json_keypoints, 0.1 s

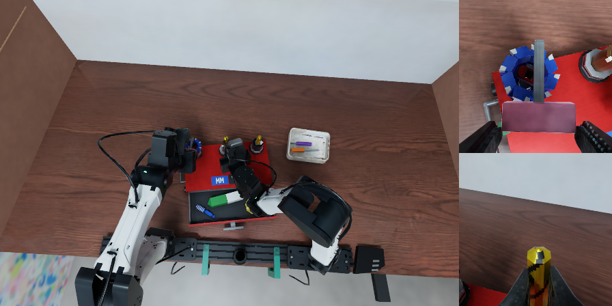R 346 73 141, 91 40 -13, 41 -91 -1, 13. L 286 198 163, 58 -22 -78, -12 -98 19, 46. Camera -15 52 931, 38 1 -92, 7 -100 1
{"right": {"points": [237.2, 24.2, 155.6, 339.2, 87.9, 140.7, 352.7, 57.7, 140.5]}, "left": {"points": [216.4, 223.9, 256.8, 282.5, 165.8, 168.8, 290.1, 229.8, 156.7]}}

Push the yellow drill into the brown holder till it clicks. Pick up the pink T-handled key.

{"right": {"points": [235.3, 23.6, 151.0, 339.0, 81.9, 132.6, 347.3, 63.7, 132.8]}, "left": {"points": [205.7, 223.8, 254.6, 273.3, 187.9, 161.6, 275.8, 207.8, 157.9]}}
